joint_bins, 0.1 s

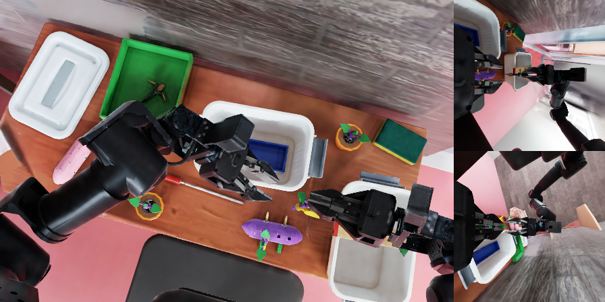R joints 18 -46 5 -125 -35 22 58, 290 -111 274, 5 97 -25, 96 -11 -24, 6. L joints -8 27 -30 -123 6 47 -72, 292 -20 245, -22 -86 -46, -96 11 24, 30. Camera 203 27 1049, 17 5 -99, 27 -96 0

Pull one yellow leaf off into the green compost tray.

128 128 127 127 128 128 128 0 128 128 127 128 127 128 128 72
